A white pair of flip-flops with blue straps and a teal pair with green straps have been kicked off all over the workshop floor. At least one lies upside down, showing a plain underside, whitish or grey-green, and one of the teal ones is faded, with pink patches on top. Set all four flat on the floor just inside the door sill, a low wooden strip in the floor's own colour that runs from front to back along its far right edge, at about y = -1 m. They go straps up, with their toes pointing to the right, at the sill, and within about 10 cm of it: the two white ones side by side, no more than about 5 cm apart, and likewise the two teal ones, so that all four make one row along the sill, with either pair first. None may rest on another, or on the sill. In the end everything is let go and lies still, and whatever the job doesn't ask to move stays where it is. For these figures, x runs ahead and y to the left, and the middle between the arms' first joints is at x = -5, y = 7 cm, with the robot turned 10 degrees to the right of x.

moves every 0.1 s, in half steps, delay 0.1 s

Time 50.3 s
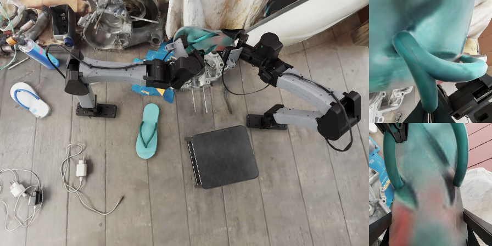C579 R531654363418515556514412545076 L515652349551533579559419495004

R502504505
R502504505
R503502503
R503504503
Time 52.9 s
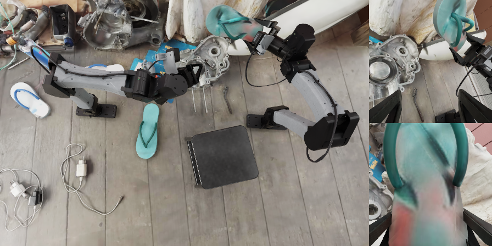C579 R562651373427515567531420552076 L505647329559538571570432479076

R563512453476496523490 L459508455516532536513
R560516450476496525490 L461510455517534534506
R560518450475498527490 L461512455517536534500
R557522447474500529490 L461516457519536535500
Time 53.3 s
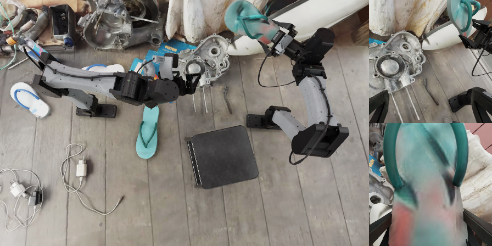C579 R577649369431514571543429555076 L501646322563543564575446462098

R555522446474502529490 L460516459519536535500
R555522446475504531490 L460518459519536535500
R554522448478506530490 L461518462519538535500
R554524452481508533490 L461518462518538532500
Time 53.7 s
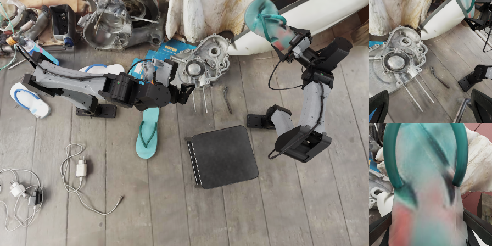C579 R592650364438514577558441557076 L496647316567549556574463444098

R554524454485510533490 L459520461518538532500
R553526456487512536490 L459522461518538532500
R552526458487514536490 L458522463518540530500
R552526460489516534490 L460524465518540530500
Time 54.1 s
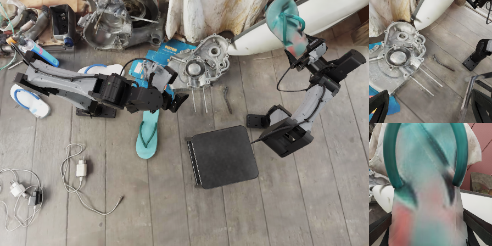C579 R606652358450512586574455550076 L492648310569555548567479428098

R555524463494520532490 L460524465518540530500
R557522464498522527490 L461524466518540530500
R555528463498522529490 L461526466518542530500
R555528461499524530490 L461526466517542528500
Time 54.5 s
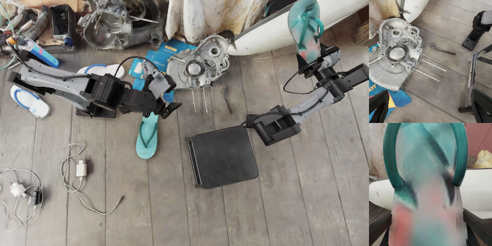C579 R619654353467510594588467535076 L487650305569561539553495415098

R555526461502526524490 L461526468517542528500
R552528458502528524490 L461528468517542528500
R550532457502528524490 L463528469515542529500
R550532453502530522490 L465530468515542529500
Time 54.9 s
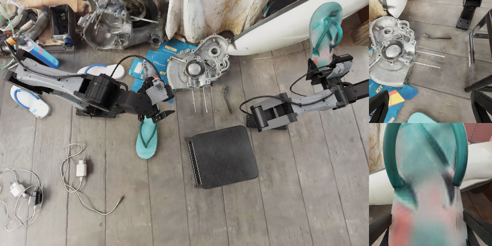C579 R633657346488510599597479514076 L483652300567568530534508406098

R549532450503530520490 L467526468513542526500
R545528449501532515490 L470520467514544525500
R544522446500534511490 L470516467512544524500
R545520444497536507490 L470512467512544524500
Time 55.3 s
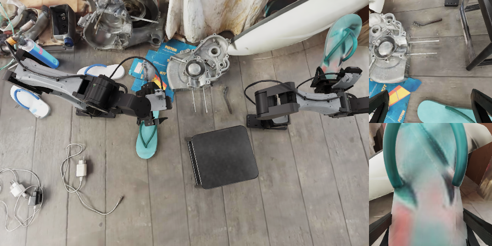C579 R644662337510513599599492491076 L478657296561576522512519403098

R547520443495538509490 L474508467510544523500
R547524443491536512490 L477508466510544523500
R547526443490536515490 L477514466510544523500
R550526442487536517490 L477520464510544523500
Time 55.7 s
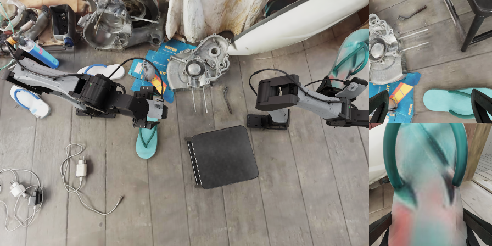C579 R653666326533520592594497467076 L474658292555582515488525404098

R551522440487534517490 L477522466512544526500
R551524440488534519490 L477522466512544526500
R551526440490534520490 L476522467510544523500
R551528440490532520490 L476524467510544523500
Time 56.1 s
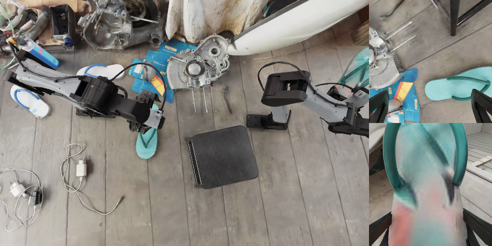C579 R662671316548532581586502448076 L470661288546588510465528411098

R552528441492532522490 L473524469510546523500
R552530441492532522490 L475528469510546523500
R551530438492532521490 L475530469510546523500
R549530437494532521490 L477530470510544523500
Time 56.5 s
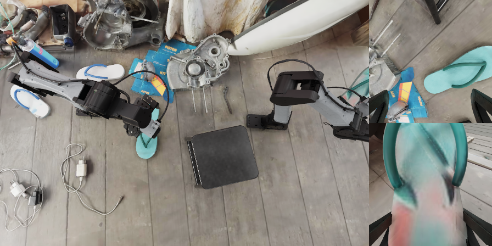C579 R671677305558544569574506433076 L466664284536593506443528423098

R549532437494532521490 L476532472511544521500
R549532439495530519490 L476534474511546521500
R549532439495532519490 L475538476513546522500
R547534439495532518490 L472544477512546524500
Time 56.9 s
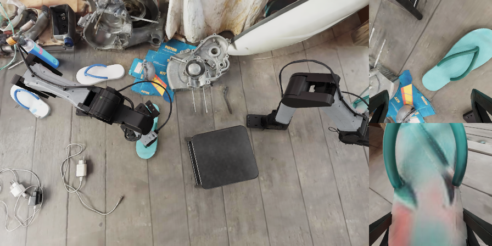C579 R679684295563555555561509421076 L463668280528596505425525439098

R547536437495532518490 L472548477512546524500
R546538436496532516490 L469552480513544526500
R546540436496532516490 L466560483515544527500
R545540438497532514490 L464566487515544529500
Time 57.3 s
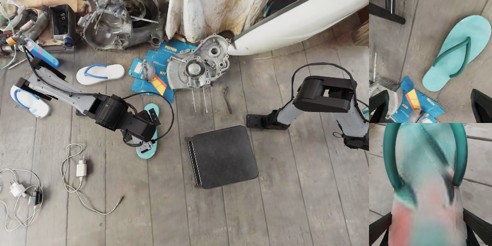C579 R687691284566563541546509412076 L461673277521598505411522459098

R544542440497532514490 L462568488517546530500
R542546441498534512490 L461570490515546529500
R540548440498534512490 L460572491515544527500
R536548445498530510490 L463570497513540526500
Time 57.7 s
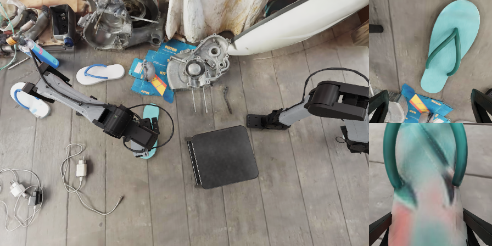C579 R694699274567569527530508405076 L458680274512599509403513482098

R530542454499526508490 L470564495511536521500
R521528467500520506490 L475552499508526518500
R518524475500516504490 L474548501507520515500
R519520479500512500490 L476546502508516514500
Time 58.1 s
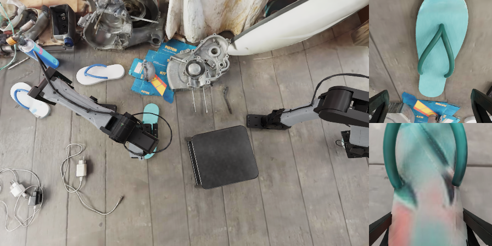C579 R698707267565574516517507402076 L455688274506599512400506500098

R517520483500510500490 L476546502508514514500
R510516491502508501490 L478538502506510513500
R508512495502506501490 L481536506507508511500
R510510497 L481534506505506510500
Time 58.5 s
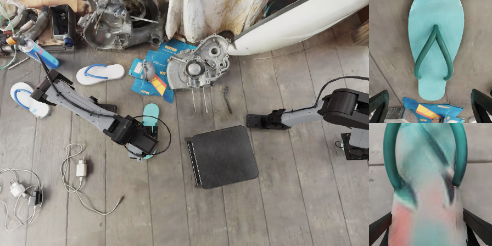C579 R700710264565575512512506401076 L454691273504599513400504506098

R510514497503504499490 L481536506505504510500
R511514500 L480536507505504510500
R507514503 L480534507505502510500
R505514504 L480534507505502510500
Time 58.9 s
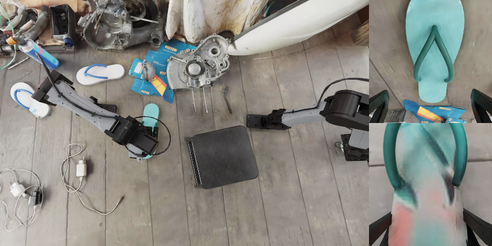C579 R701712263566575510510505401076 L454693273504599513400503508098

R504510506 L481530506505502508500
R502508507 L481526506505500508500
R502506507 L483524506505500508500
R501504509 L483522506503500508500
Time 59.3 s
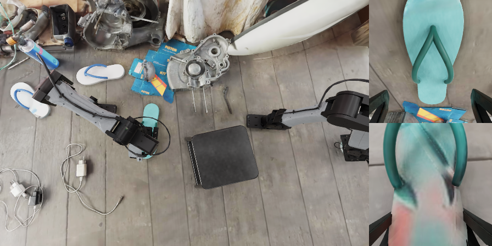C579 R701713262566575510509505401076 L454694273504599514400502509098

R501504509 L483522506503500508500
R501504509 L483522506503500508500
R501504509 L483522506503500508500
R501504509 L483522506503500508500
R501504509 L485516505503500508500
R499506508 L488514504502500505500
R497506507 L490514503502500505500
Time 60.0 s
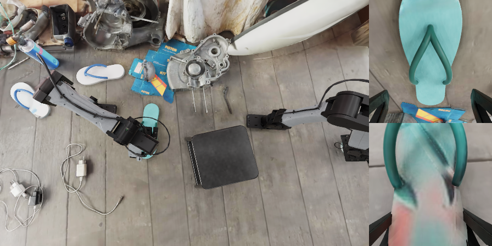C579 R702713262566574510509505401076 L453695274502599514400501509098

R497504507 L489512502502500505500
R497504507 L489512502502500505500
R497504507 L490512503502500505500
R497504507 L490512503502500505500
R497504507 L489512502502500505500
R497504507 L489512502502500505500
R497504507 L490512503502500505500
R497504507 L490512503502500505500
R497504507 L490512503502500505500
